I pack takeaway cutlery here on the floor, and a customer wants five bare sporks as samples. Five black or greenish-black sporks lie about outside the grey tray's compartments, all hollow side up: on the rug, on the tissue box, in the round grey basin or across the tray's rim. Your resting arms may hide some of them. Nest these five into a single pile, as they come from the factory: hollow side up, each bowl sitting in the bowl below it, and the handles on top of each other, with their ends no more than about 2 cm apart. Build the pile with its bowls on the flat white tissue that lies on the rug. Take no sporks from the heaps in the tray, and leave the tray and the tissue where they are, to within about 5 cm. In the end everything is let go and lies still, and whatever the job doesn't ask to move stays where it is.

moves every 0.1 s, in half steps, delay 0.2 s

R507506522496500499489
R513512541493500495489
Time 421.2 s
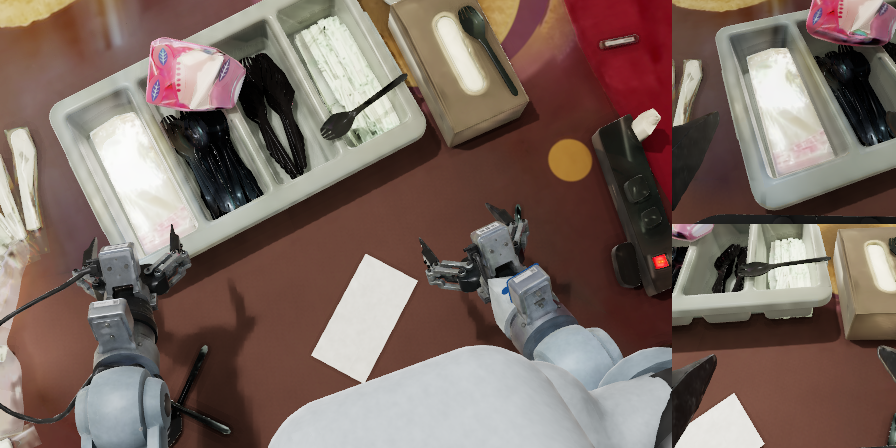C578 R537810316462561570588500547102e609732191 L431808312489560580599496517101e448752161

R526518581490500492481
R532528607484498492487
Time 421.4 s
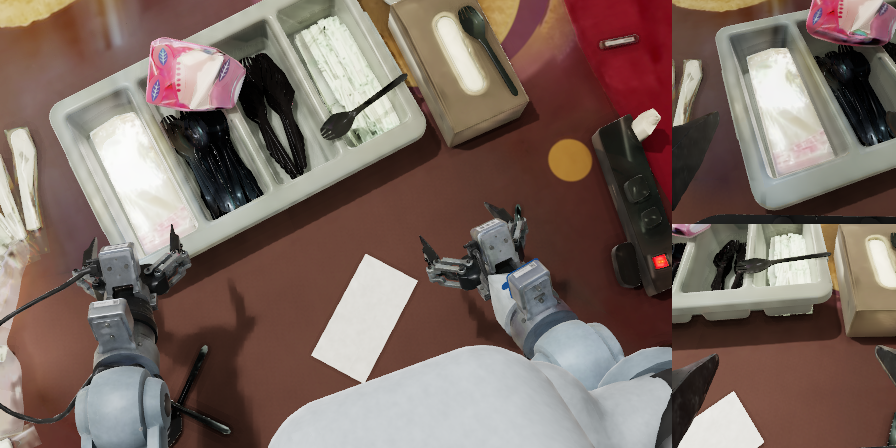C578 R537812317463563569588501547097e609733193 L431808312489560580599496517101e448752161

R542526634484498490481e520572636
R544528639483500488487e522562654
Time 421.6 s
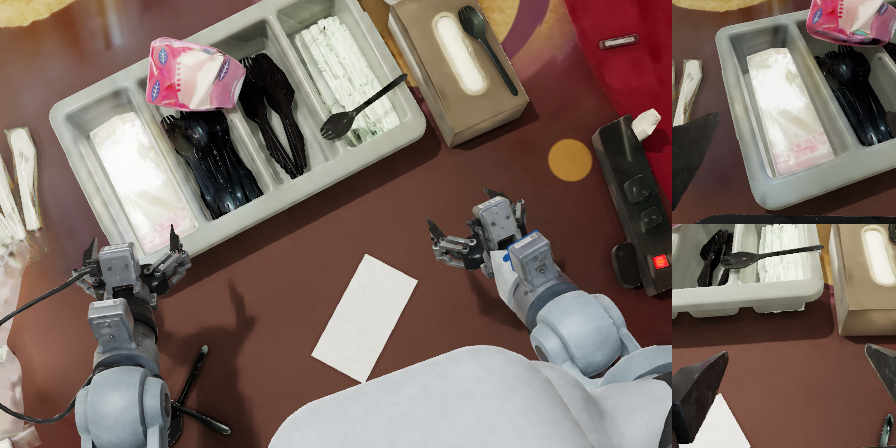C578 R540815325464568564588501548086e610739200 L431808312489560580599496517101e448752161

R546530639482500485481
R542532638483498488486
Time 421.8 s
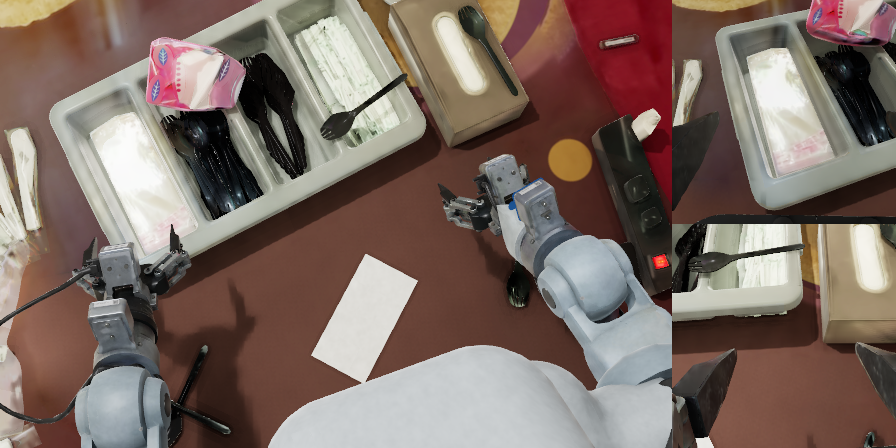C578 R544818337466573559588502548076e612745214 L431808312489560580599496517101e448752161

R548536636482496485482
R548540629480498484488e545424720
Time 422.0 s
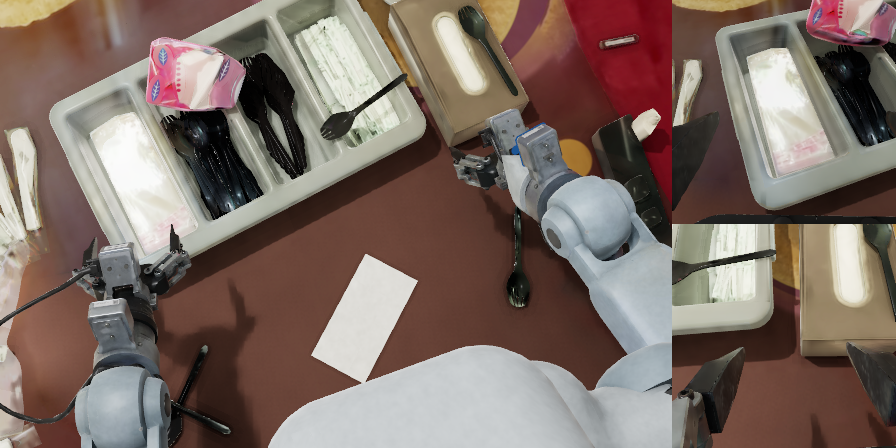C578 R548821350469578554588502547066e618747233 L431808312489560580599496517101e448752161

R548538627483498483492e515422698
R549536625483498483500
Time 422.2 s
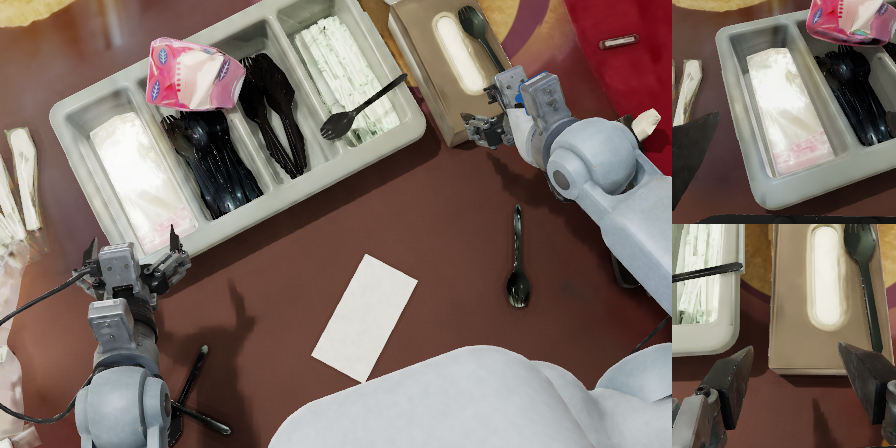C578 R551825363471583548588503548055e625741255 L431808312489560580599496517101e448752161

R538528596485498488500
R533516575491500490500
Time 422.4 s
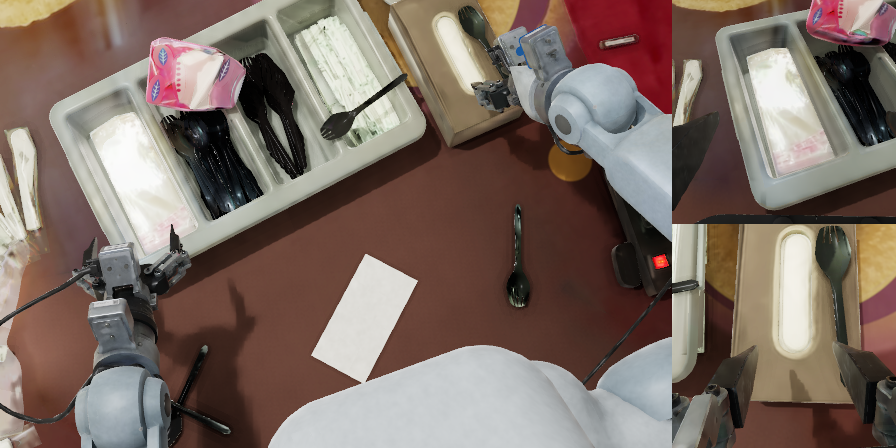C578 R555829375475587542587502549051e626734274 L431808312489560580599496517101e448752161

R520512535496500494500
R509504512
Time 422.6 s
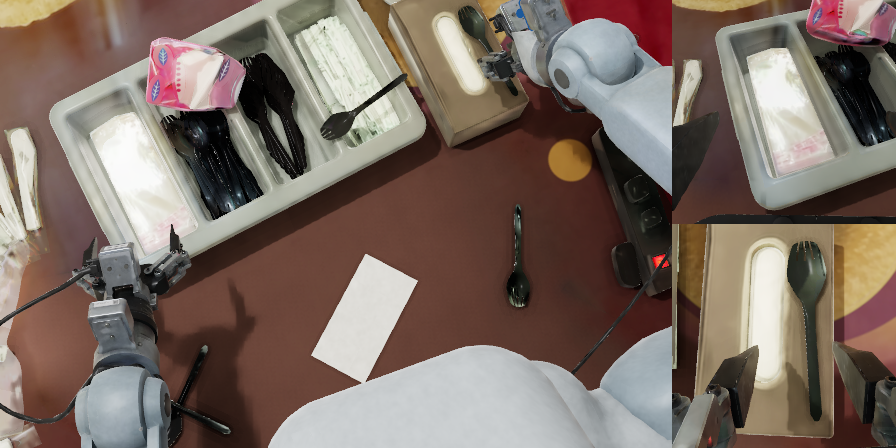C578 R558831384478590538587501549051e623729285 L431808312489560580599496517101e448752161

R501504498
hold
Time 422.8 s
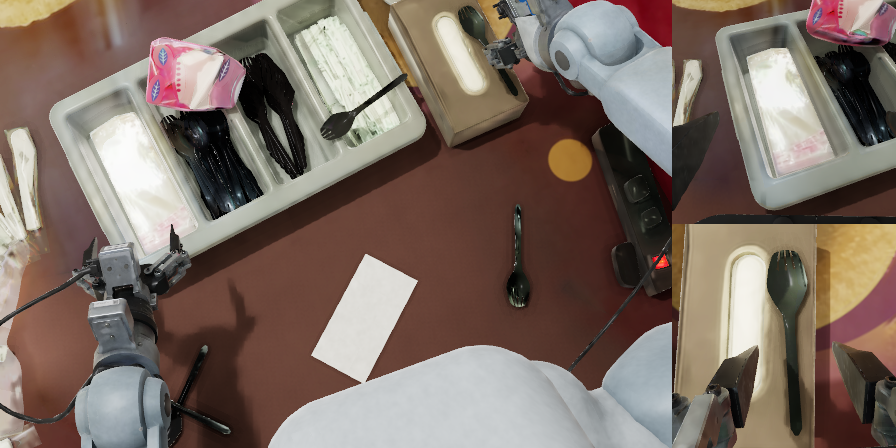C578 R560831387479591537587500549051e622727289 L431808312489560580599496517101e448752161

hold
hold
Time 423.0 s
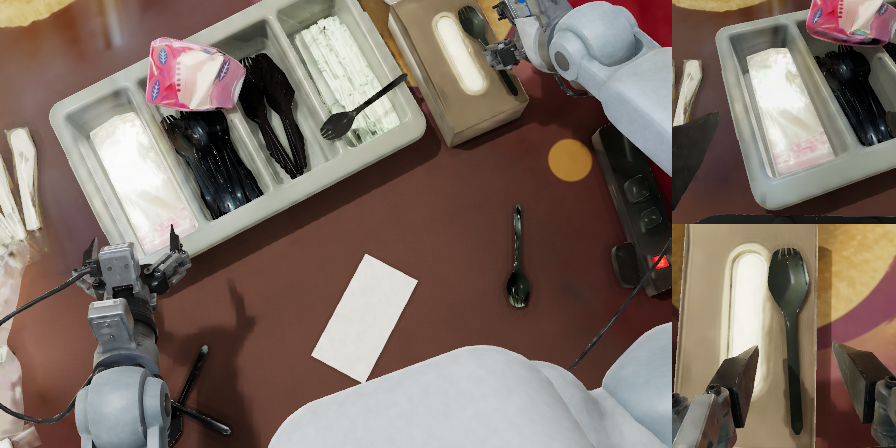C578 R560832387479591537587500549051e622727289 L431808312489560580599496517101e448752161

hold
R492518510500500500489
R484536522500498500489
R483548517500498500481
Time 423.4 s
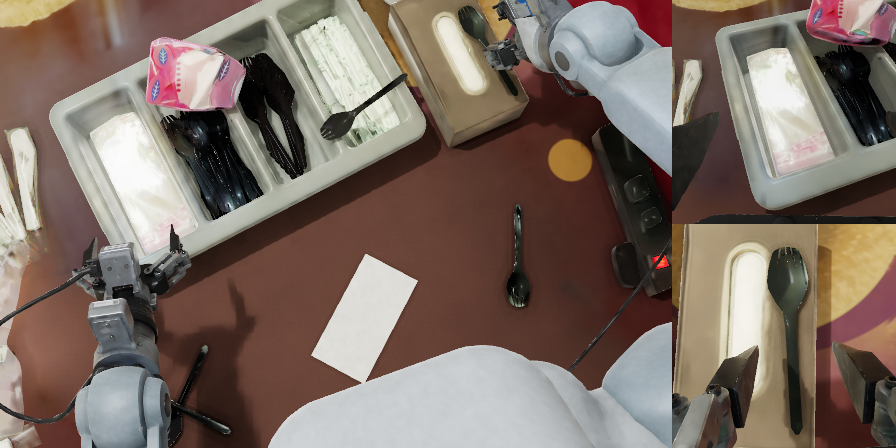C578 R560832387479591537587500549049e621728290 L431808312489560580599496517101e448752161

R493550513500500500486e473502529
R501540504498502499488e482492526
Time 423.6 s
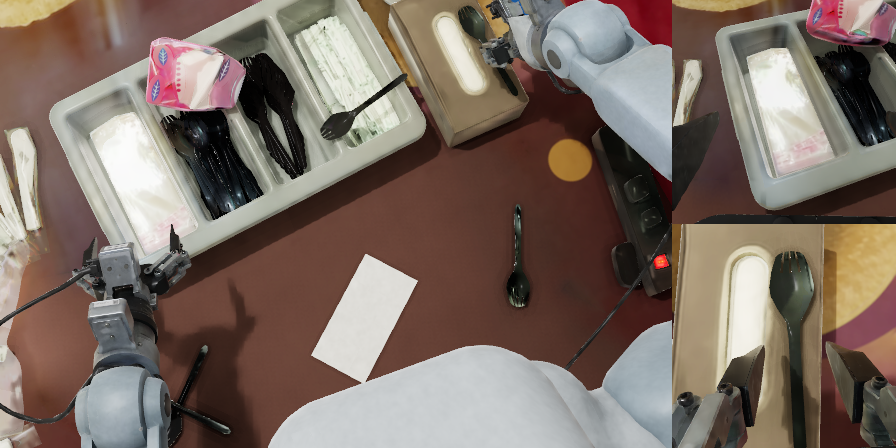C578 R558836389479591537587500550040e618730291 L431808312489560580599496517101e448752161

R504530501499500497494
R501514503500500500495
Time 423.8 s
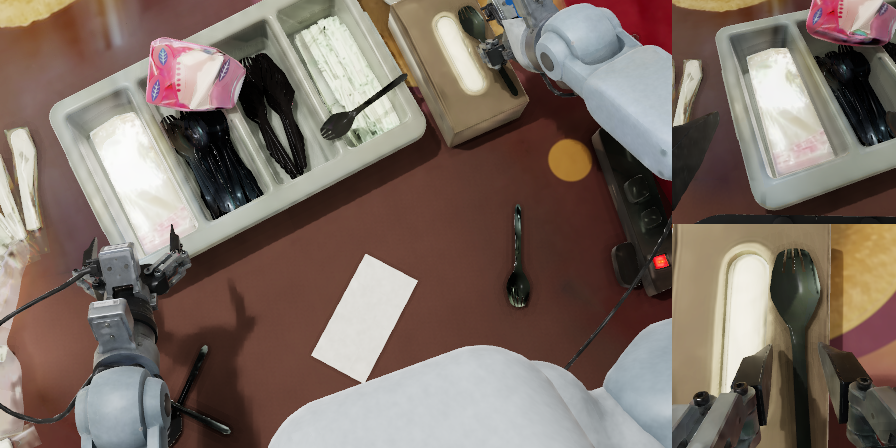C578 R557841390478590537587501550030e616730294 L431808312489560580599496517101e448752161

R501506498
R501502498500500500474e502484513
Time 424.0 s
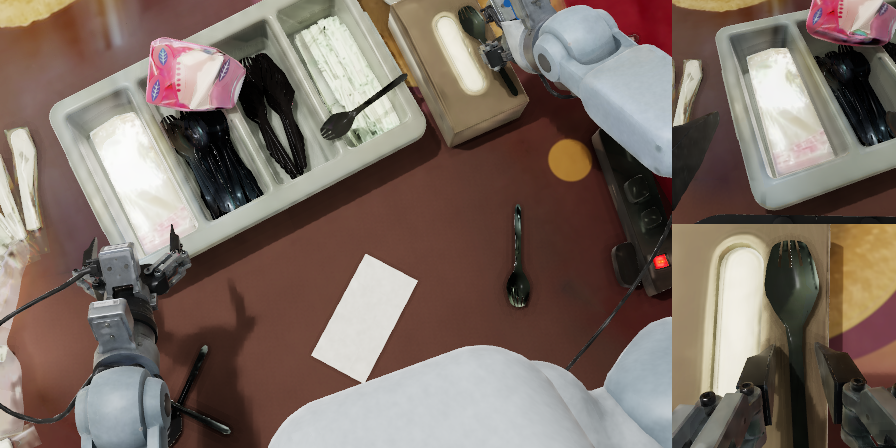C578 R557843391479591536587501550027e615730295 L431808312489560580599496517101e448752161

R501502498501500498475e501480515
R506502500499498496484
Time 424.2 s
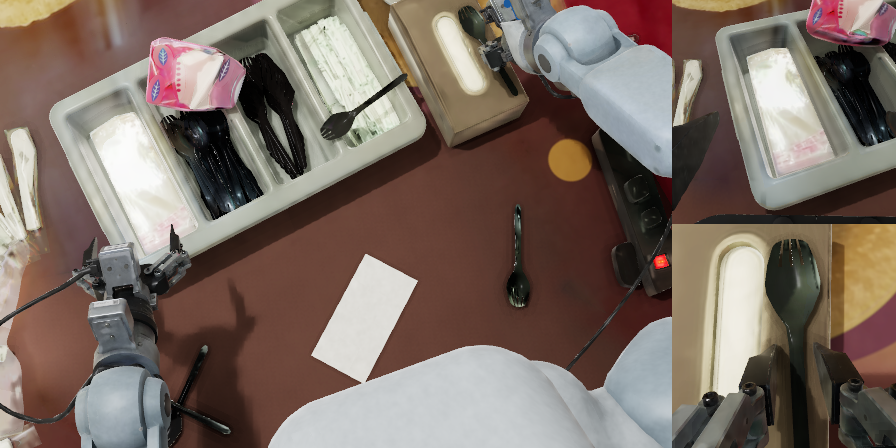C578 R557843390478590536587501549021e615729295 L431808312489560580599496517101e448752161

R503502499498500499492
R500502500500500500492
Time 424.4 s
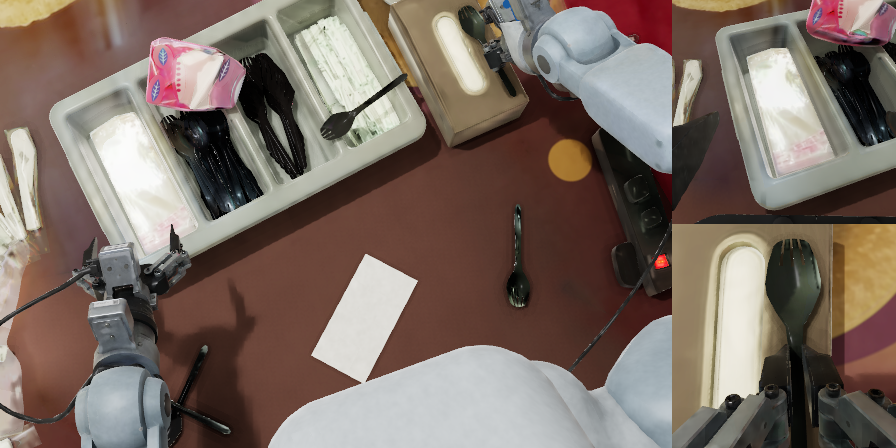C578 R557843390479591537587500550009e615728297 L431808312489560580599496517101e448752161

R498502499500500500492
hold
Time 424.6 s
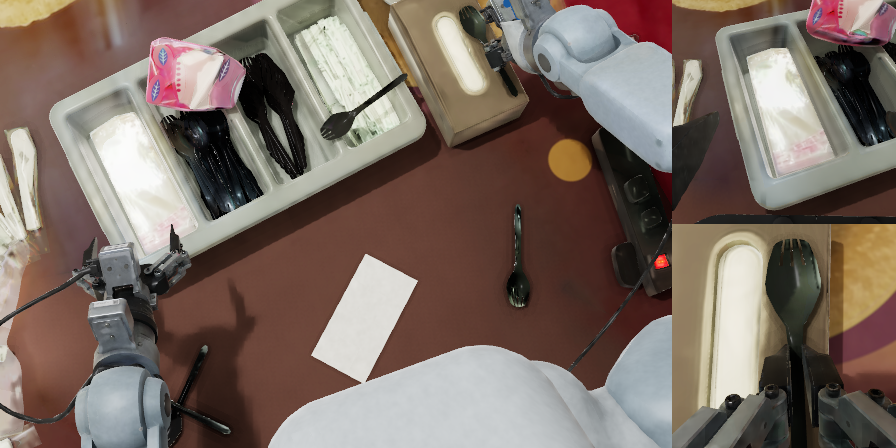C578 R558843391479591536587500550009e615728297 L431808312489560580599496517101e448752161

hold
hold
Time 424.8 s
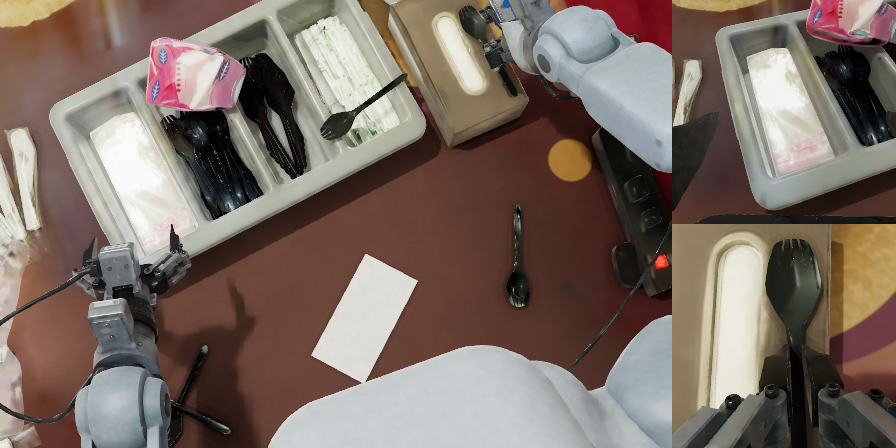C578 R557843391479591536587500550009e615728297 L431808312489560580599496517101e448752161

hold
hold
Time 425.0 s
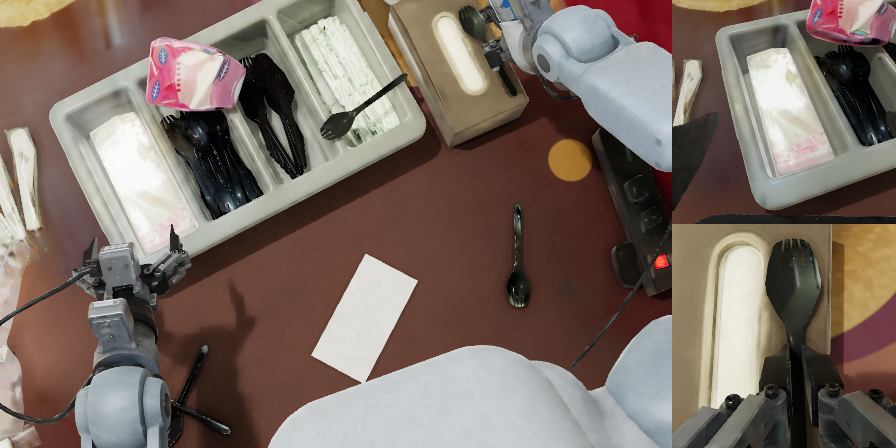C578 R557843391479591536587500550009e615727297 L431808312489560580599496517101e448752161

R499480496 L502512484496518501489
R499458491 L506526466492536499489
R484446460502490501492 L499550432484566503481
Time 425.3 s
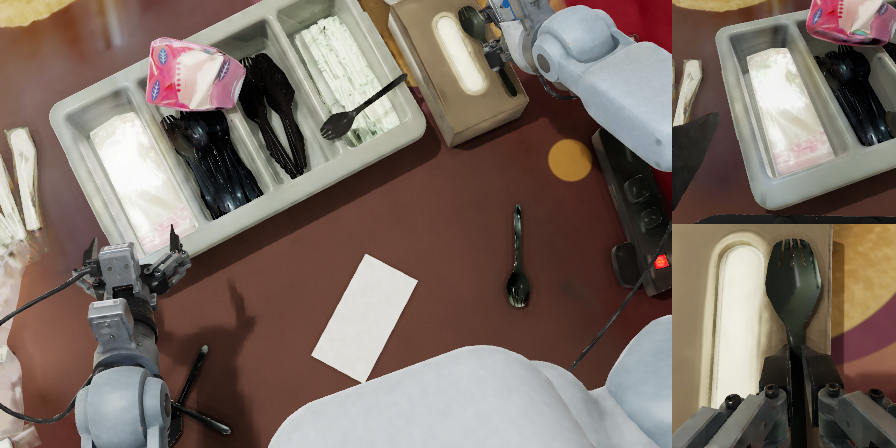C578 R557843390479591536587500550009e615727297 L432809312491560580599496514100e446751161

R468446429502482501492 L502568410479588505487
R454470390499474502492e550452477 L488580396476598515481
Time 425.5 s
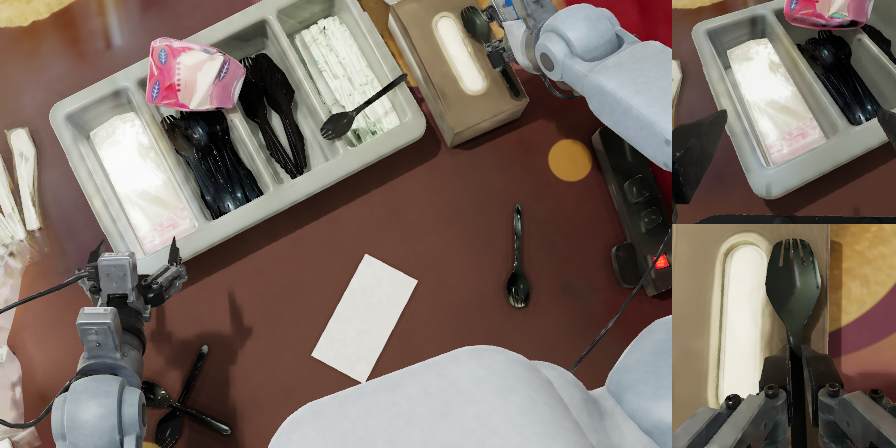C578 R558839388479591536586500550009e618725296 L435811308506562578600495496091e435746159

R445486373499470502492e543456479 L494582396477602517487
R449500363500468500492 L497582395478604520481
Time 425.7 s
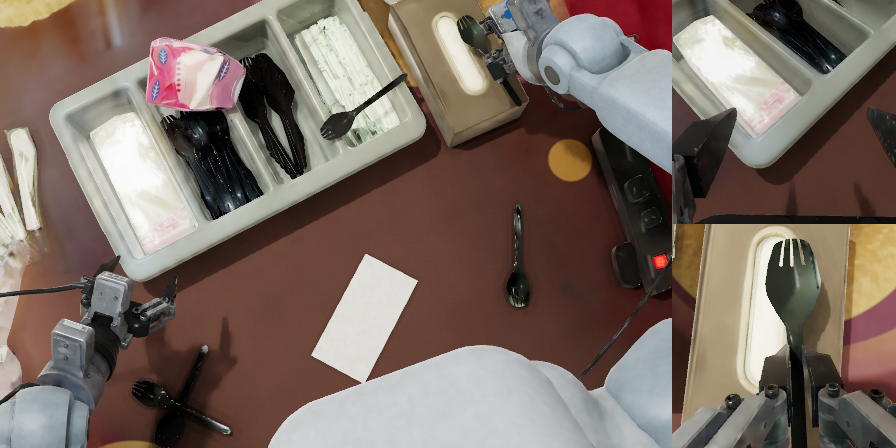C578 R555834381477591535583500556009e623721293 L436818298529568568593497463080e417736161

R446502364499468502492 L494582396482604521487
R447506362499470502492 L497580399488604523482
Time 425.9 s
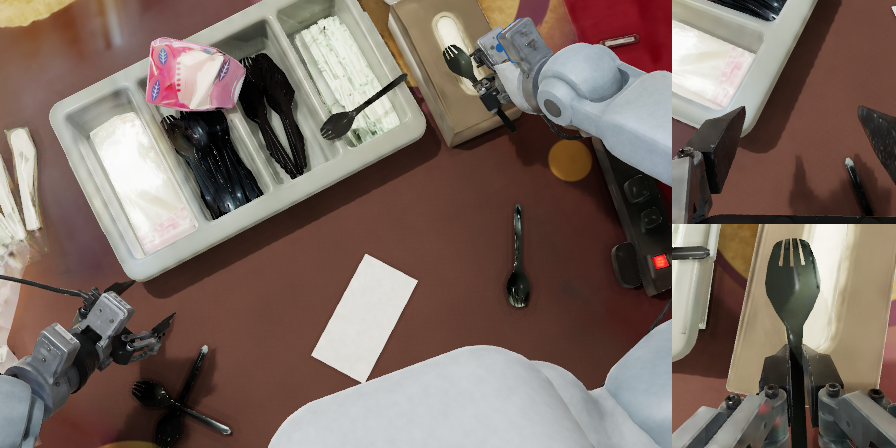C578 R550833368473591532577500564009e627717291 L437826287547574547573498431070e404730169

R449506363499470502492 L499578402493602525488
R447506361499470502492 L505572406498600523492
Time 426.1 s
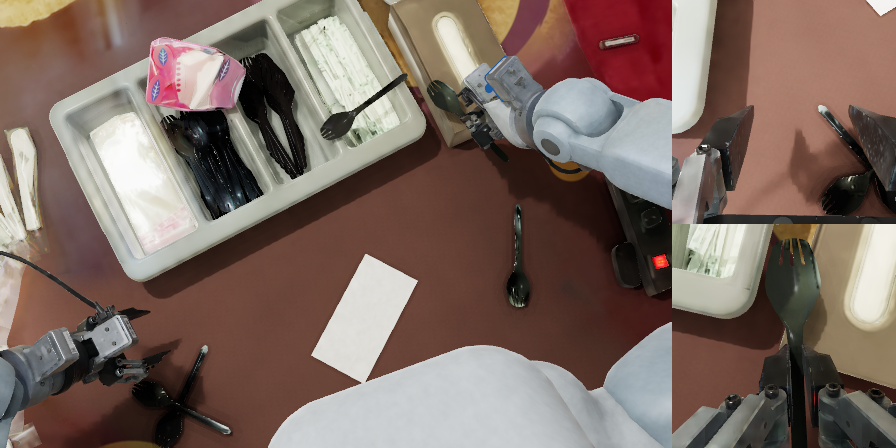C578 R545834355470591529569500572009e630715289 L437834275554581523541498409059e398729178

R452504364500472500492 L511568408501598522500
R451504364499470502492 L509552431503574516500
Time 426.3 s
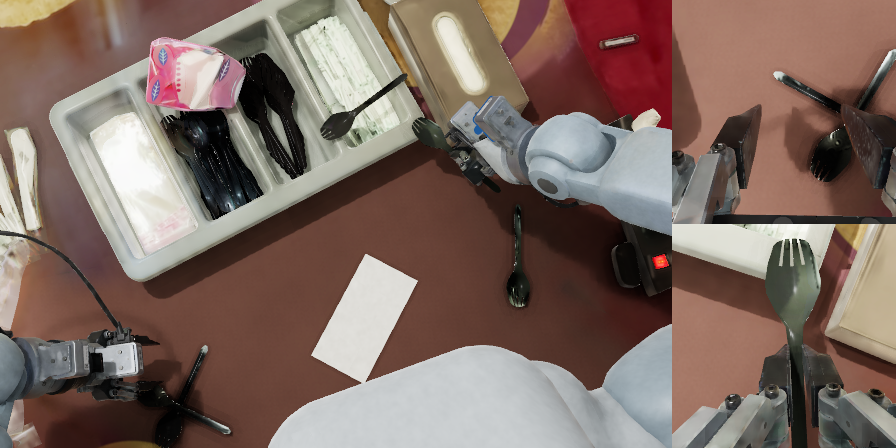C578 R540835342466590526561500579009e632714287 L436842265551586502505499400051e396731185

R449504363499470502492 L513534452503552510500
R452504364497472501492 L508516477501526503500
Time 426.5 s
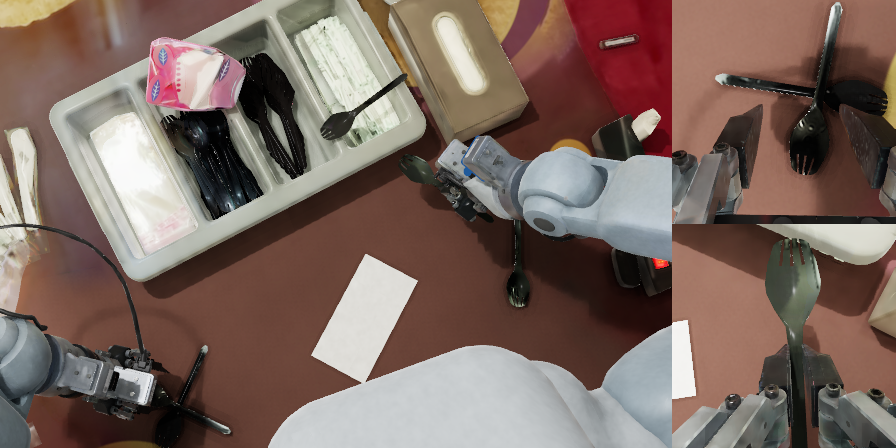C578 R536835329464590523553500585009e632714286 L436848256542590487473499404050e397733189

R449504361497470501492 L510504495501508498500
R450516366499470502492
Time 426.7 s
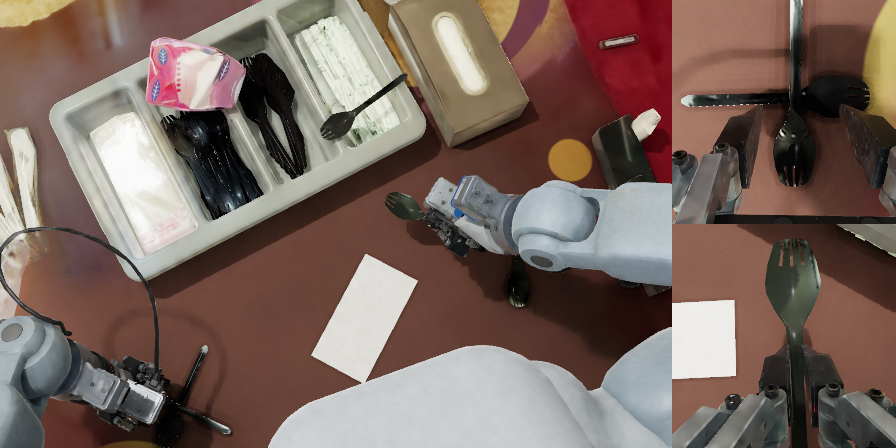C578 R532836316462590519544499590009e633715285 L437851251537591482459499409050e397734190

R451528368499472502492
R463558396497480501492 Le491492507
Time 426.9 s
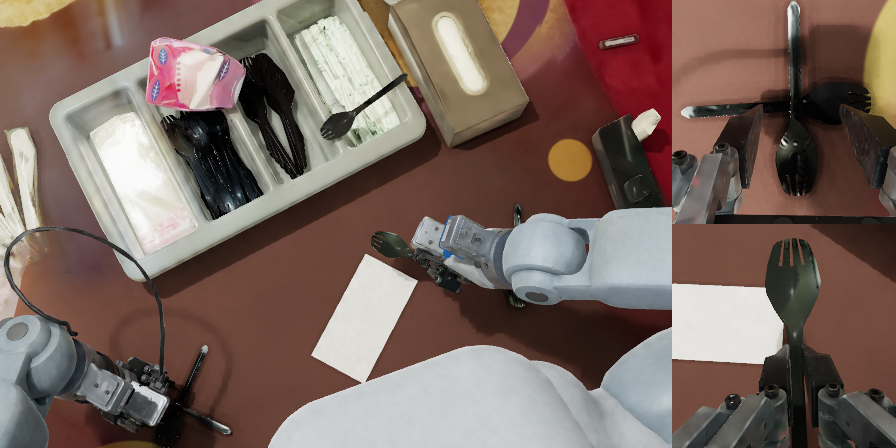C578 R527837303460590515534500594009e632717284 L438852251538591481457499410050e397734191

R474580425497486501492 Le491490507
R494580468501494498492
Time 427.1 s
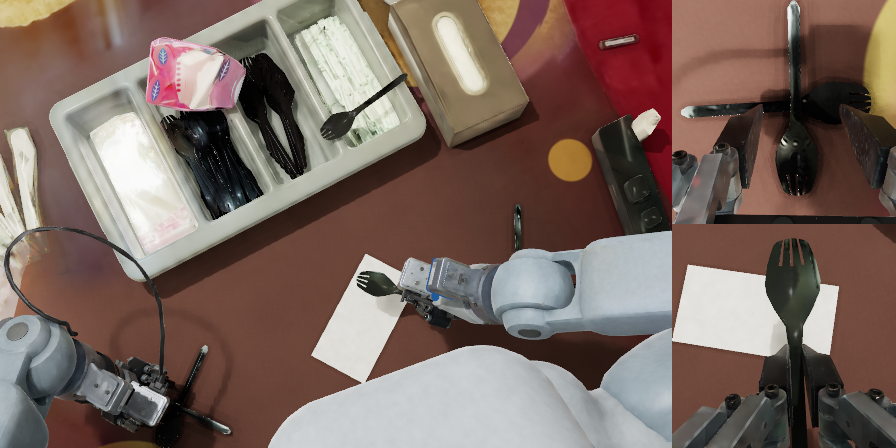C578 R522841290458590511526500597009e629722284 L438852251538591481457499410050e397734191

R504566489
R503536503
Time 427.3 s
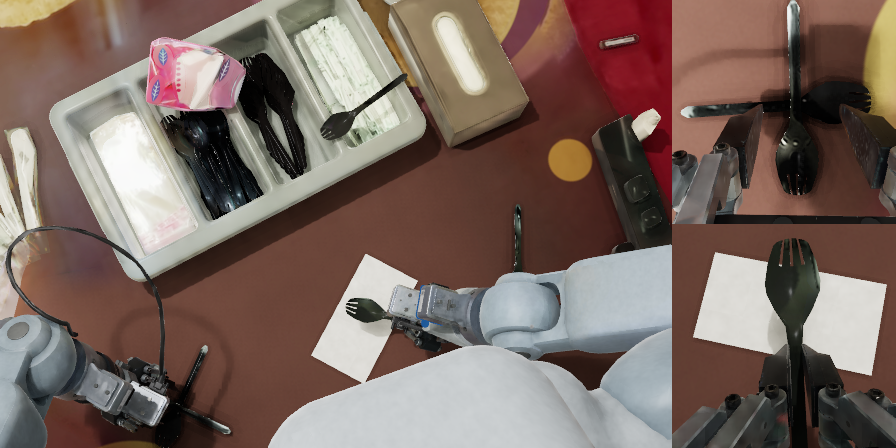C578 R520848284457590509522501598009e626727283 L438852251537591481457499410050e396734191

R501514503
R499500504
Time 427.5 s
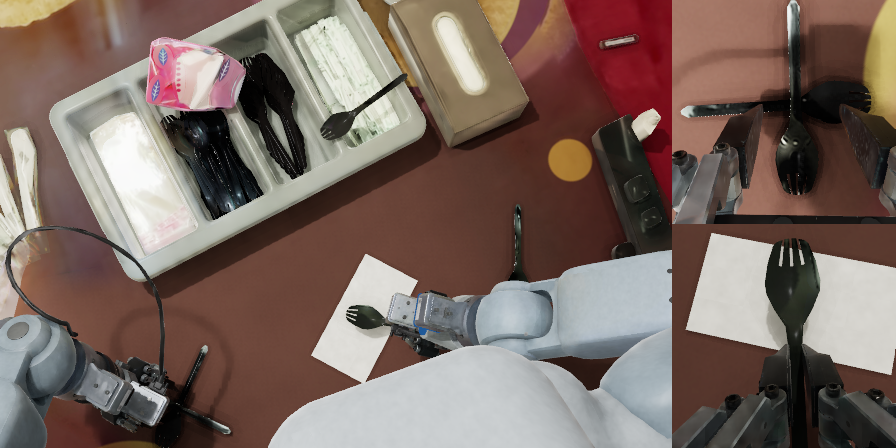C578 R520854283458590509522500598009e624730283 L438852251537591481457499410050e396733191

R497498503
R497498503
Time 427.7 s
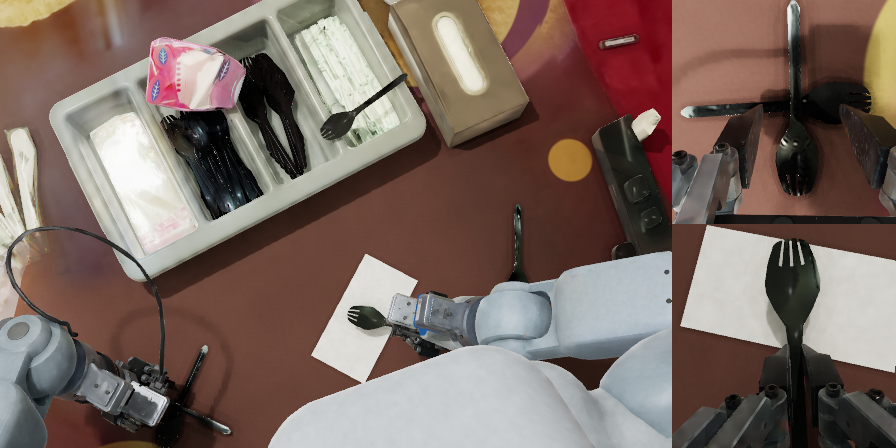C578 R520855283458590509522500598009e624731283 L438852251538591481457499410050e396733191

R497498503
hold
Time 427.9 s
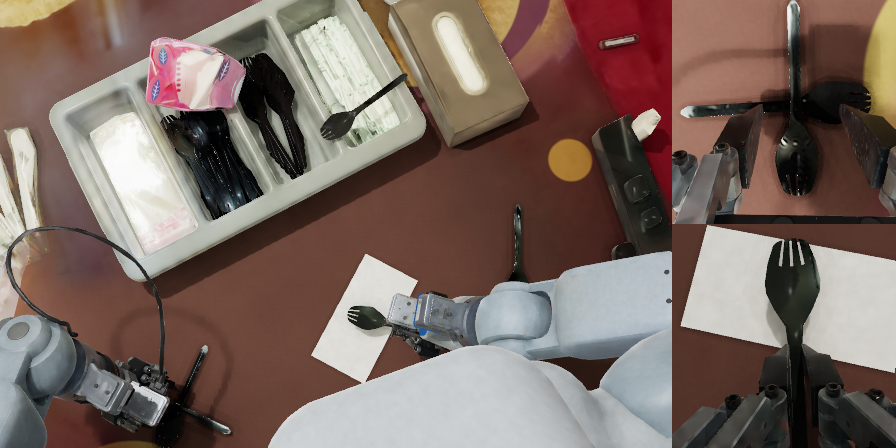C578 R520855283458590509521500598009e624731283 L438852251538591481457499410050e396733192

hold
R498516506499498502492 L520512492500498500487
R497534509501496503492 L540526484500498500487
R505540510 L550538479498500499478
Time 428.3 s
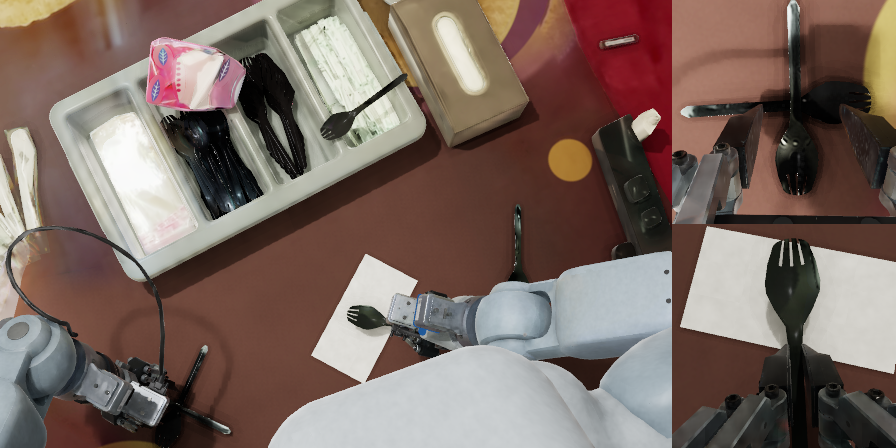C578 R520855283457590509521501598009e623731283 L438852251537591482457499410048e396734191

R508534503 L542544483498500499485
R505520498 L520538490500498500487
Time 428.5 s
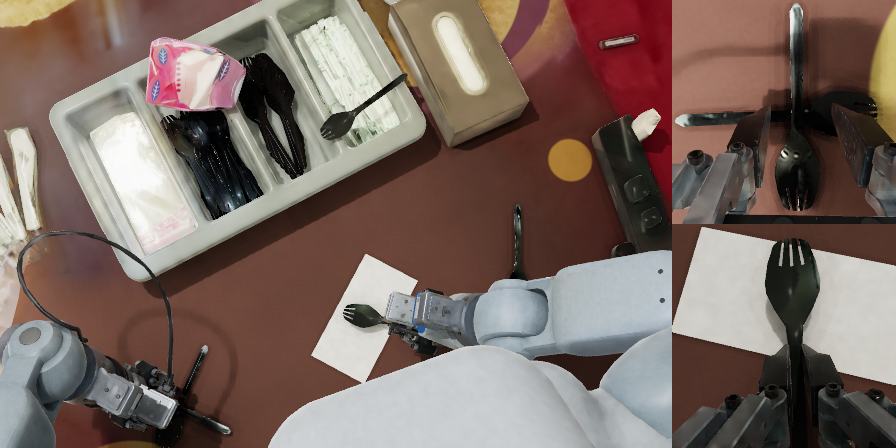C578 R519858285456589509520500598009e622733283 L441855250537591482458499409037e398735191

R504510495 L509530493500498500494
R503504497 L501516496500500500495
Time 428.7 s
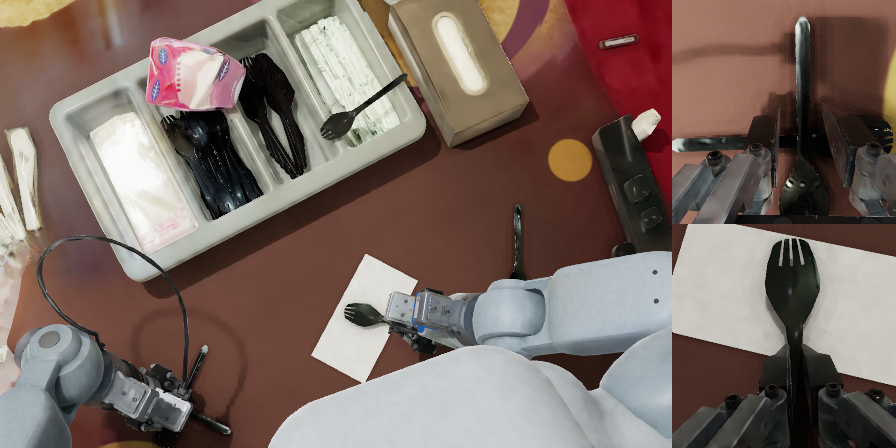C578 R519861285456590509520500598009e621734283 L445859249537591482458499409026e400738191

R503502497 L503506497
R503502497 L503502499500502500478
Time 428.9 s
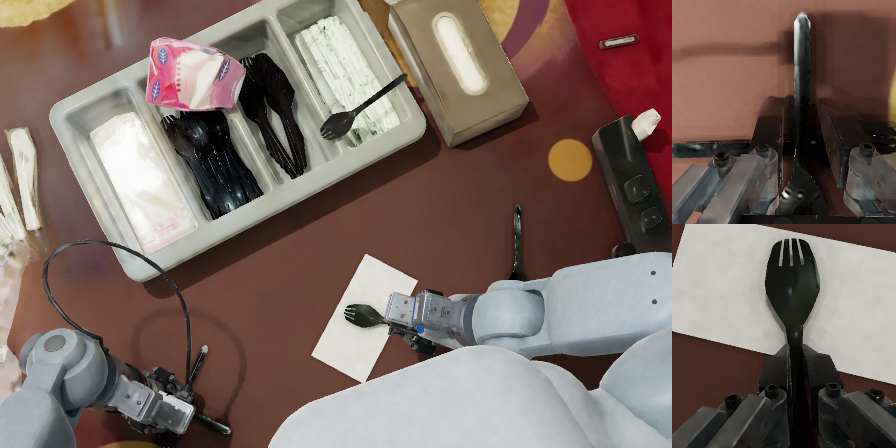C578 R519862285457590509520500598009e621734283 L445861248537591482459499409022e400739191

L504500499500500500479
L504500499501500498487
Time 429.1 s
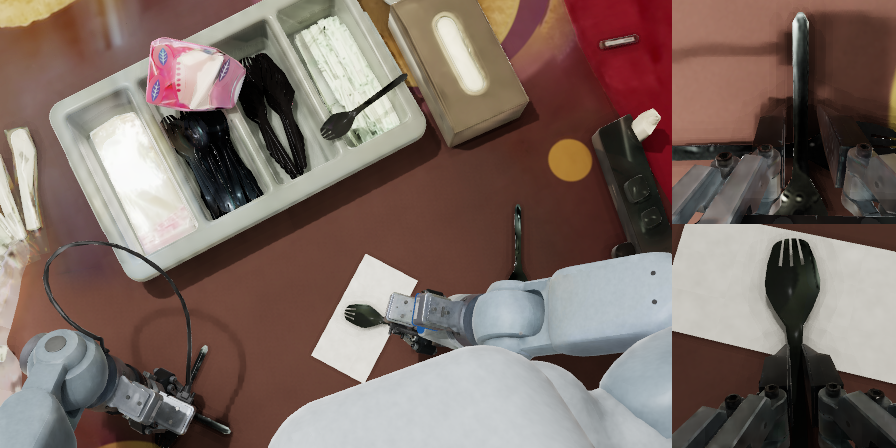C578 R519862285457590509520500598009e621734283 L445862248537591482459499409017e401739192

L504500501499500497492
L502500501498500499492
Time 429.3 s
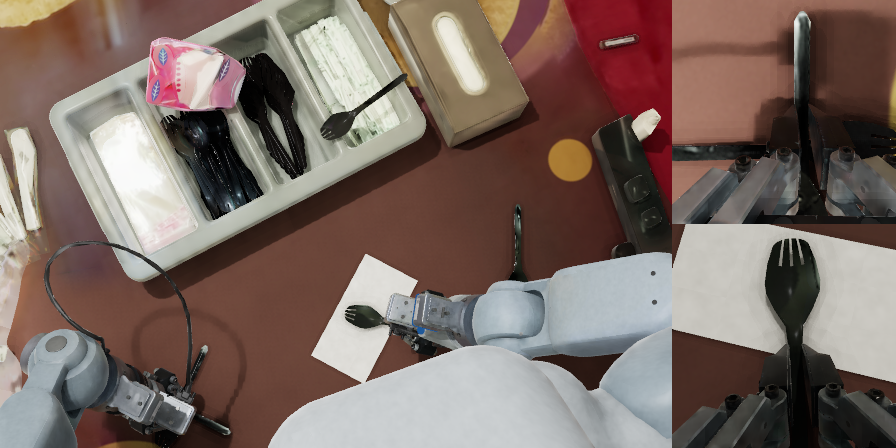C578 R520862285457590509520500598009e621734283 L445862248537591482459499409008e401739192

L499500502499500502492
hold
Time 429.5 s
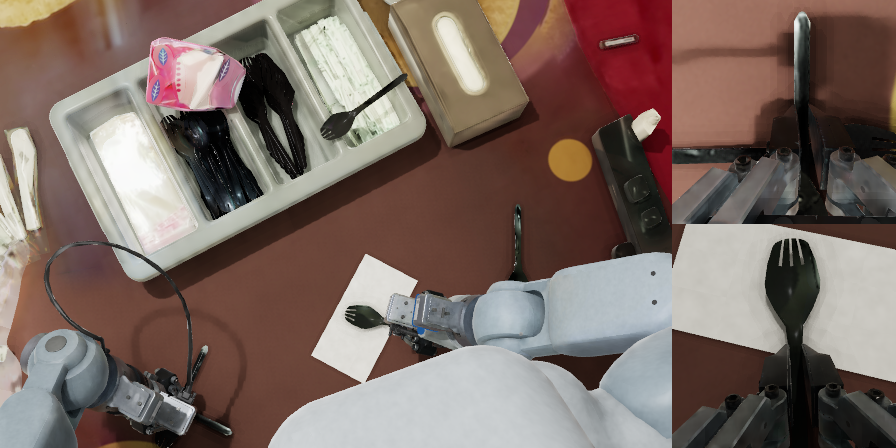C578 R520862285457590509520500598009e621734283 L446862248538591482459499409008e401739192

hold
hold
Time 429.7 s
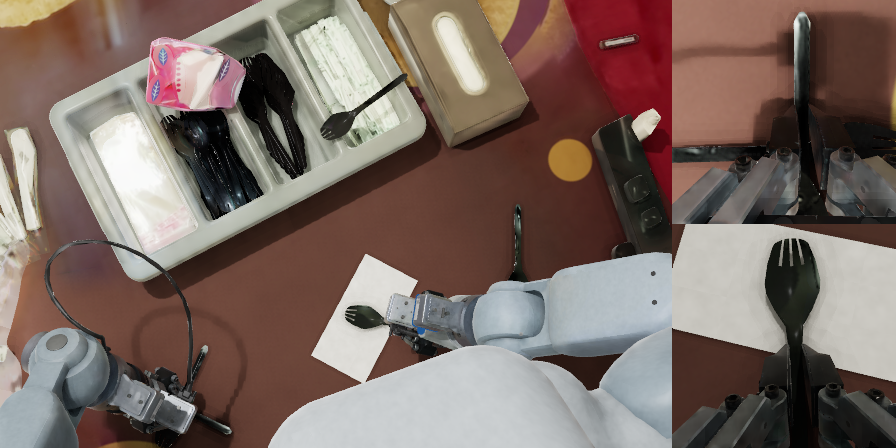C578 R520862284457590509520500598009e621734283 L445862248537591482459499409008e401739192

hold
R500500500500500500516 L504478499
R500500500500500500516 L508456501
R501476503498500499513 L549444517502496501492
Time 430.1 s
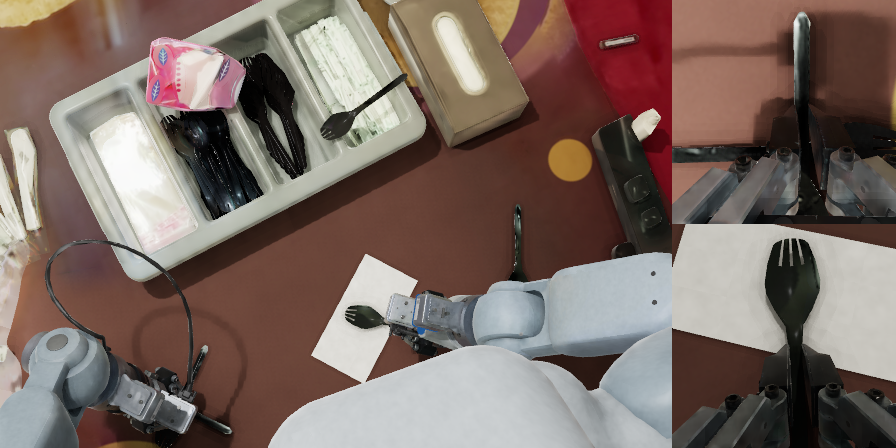C578 R520862284457590509520500598009e621734283 L446861248537591482459498409008e401739192

R501454503498500499505 L588446527504492501492
R489418530499492497507 L632462534504492499492
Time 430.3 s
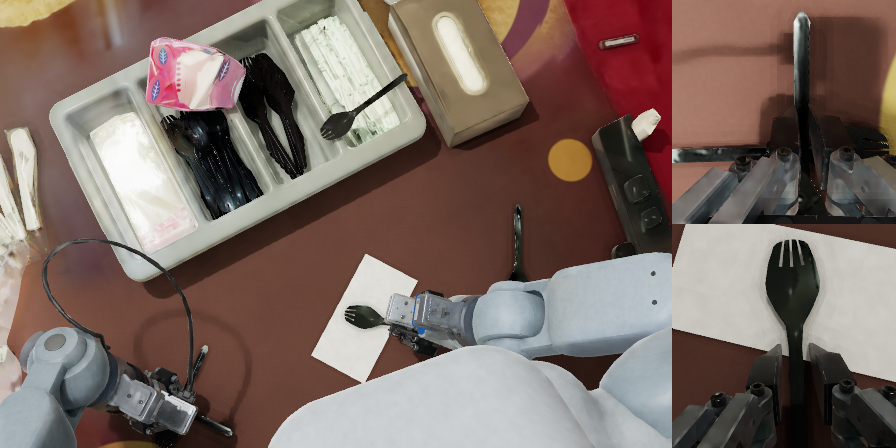C578 R520861284457590508520500598021e621734283 L447857248537591482460498409008e400738191

R481396553500484494507 L642478535502492501492
R468402603501472490510 L651488536502490501492
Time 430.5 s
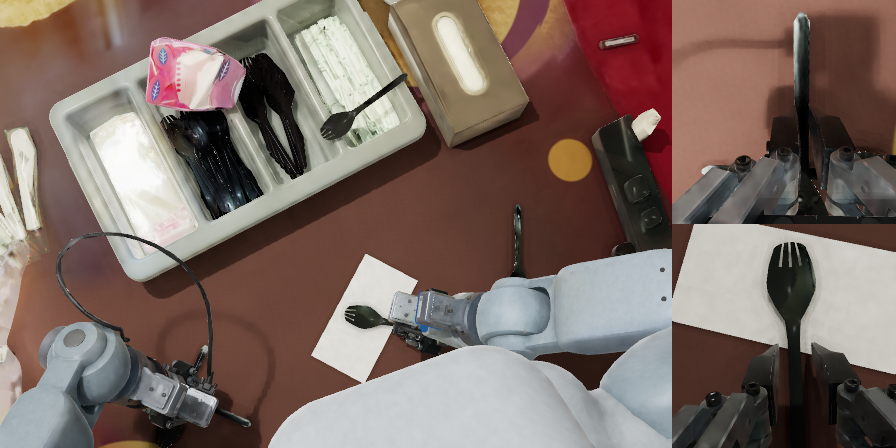C578 R521857284459591507518501598024e623730284 L456852252536592484463498407008e401739190

R463424623501464485507 L645494539502490501492
R464444651506460483511 L644494538502490501492
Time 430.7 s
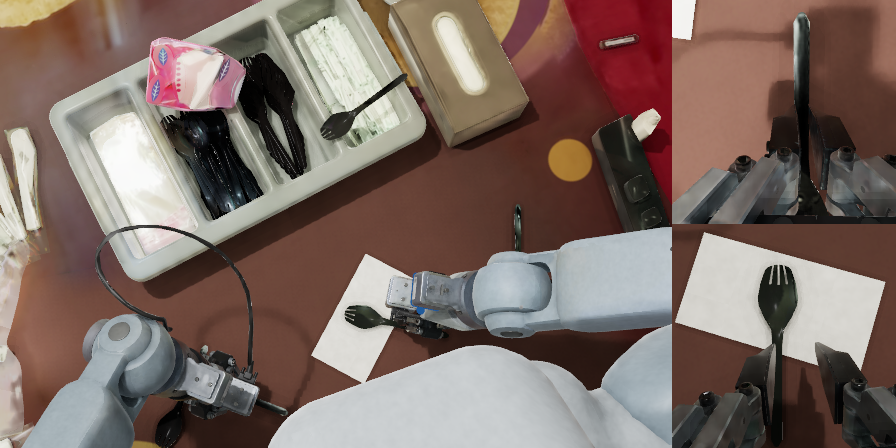C578 R520847290462592502511502599029e624726288 L470851255536592486467498406008e407745192

R468458650505460480508 L644496538501490503492
R473464654508460477511 L640496537501490503492e571548553
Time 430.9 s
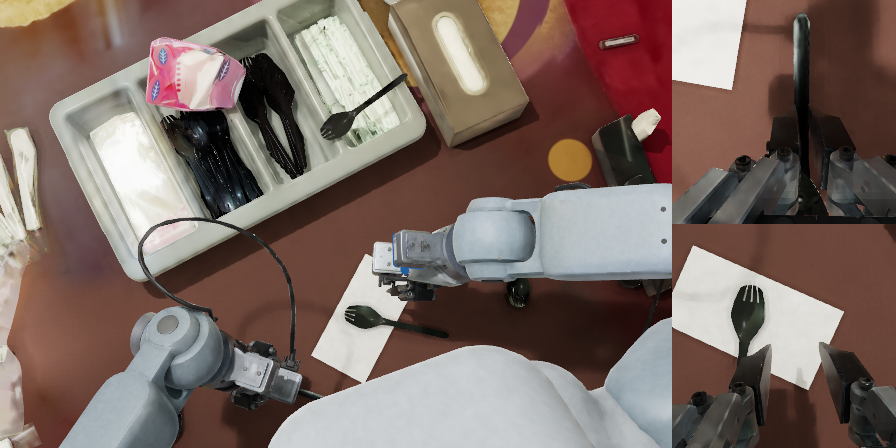C578 R517841301467594497497502600034e619722297 L484851259535593488471498404008e414751195

R474464656510460478507 L634496535502490501492e569540556
R475464650510458478508 L596500528501494503492
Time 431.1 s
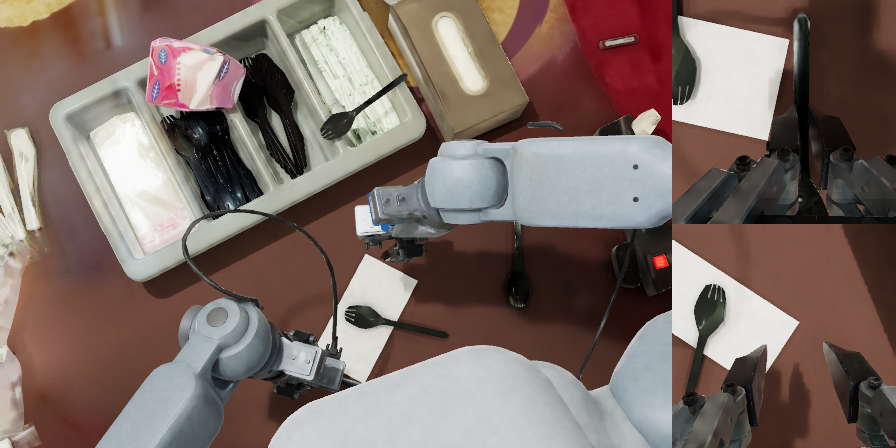C578 R514837315475597493482502598040e611719306 L499850263535593489475499403008e422757199

R476466653512460479505 L572500517501496503492
R478466647513462481500 L531504509
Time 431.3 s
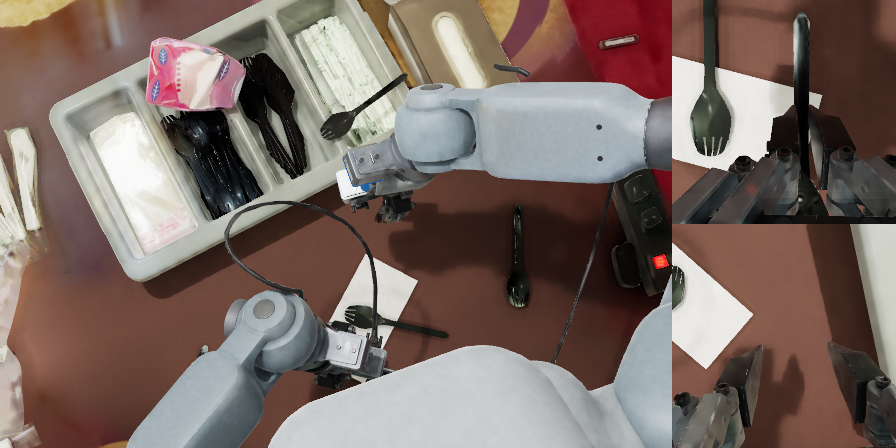C578 R511834328483598492467502594045e601714316 L511850266535593491478499402008e428760204

R481468644513462481500 L510502501
R486474612512472485500 L496502501
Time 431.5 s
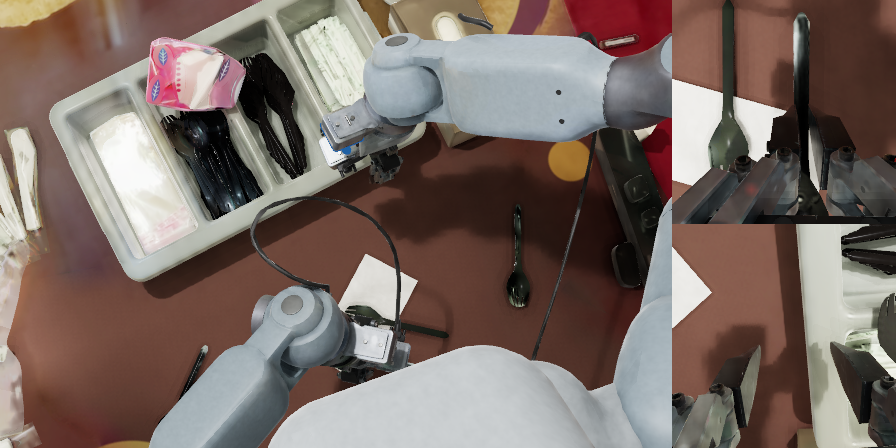C578 R509831342491599494453501588048e590709322 L517850268534594492479499402008e432762207

R490480581510482491500
R499492538504492495500 Le490496511
